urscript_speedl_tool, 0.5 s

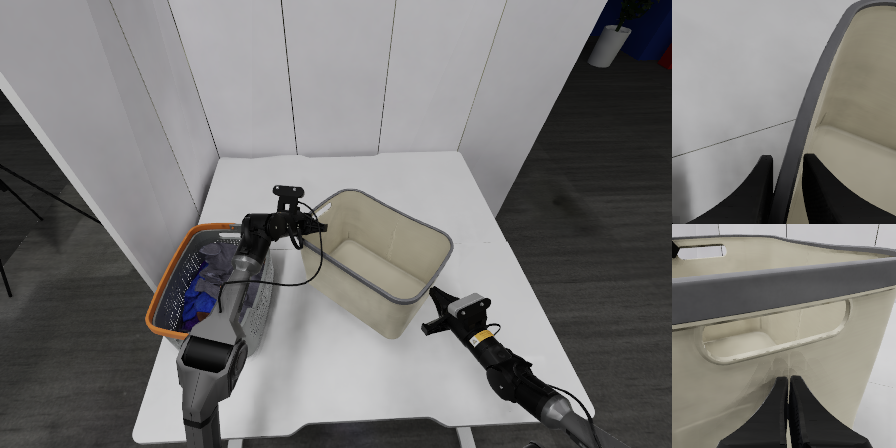R 236 683 413, -40 18 90, 91 1 41, 0. L -76 646 611, 34 65 68, 93 -14 -33, 16. Camera 968, 0 73 68, 100 0 0

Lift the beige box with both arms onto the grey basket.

speedl(in_tool([0.135, -0.011, -0.001, 0.05, 0.22, 0.00]), a=5) # right
rq_move(255) # right
speedl(in_tool([0.078, -0.007, -0.095, 0.05, 0.03, -0.09]), a=5) # left
rq_move(255) # left
